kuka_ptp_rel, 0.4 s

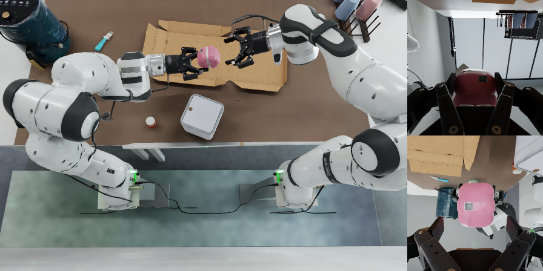R joints 29 -19 -10 -140 73 122 64, 414 -69 277, 1 90 -44, -100 -2 -6, 87. L joints -24 -1 -1 -144 -112 105 -34, 412 0 212, 6 -100 0, 100 6 0, 64. Camera -156 16 1131, 27 0 -96, -1 -100 0

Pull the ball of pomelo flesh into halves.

R: PTP_REL {A1 0.74, A2 1.36, A3 0.88, A4 0.42, A5 1.64, A6 1.42, A7 -0.64}
R: GRIP(87.6)
L: GRIP(23.8)
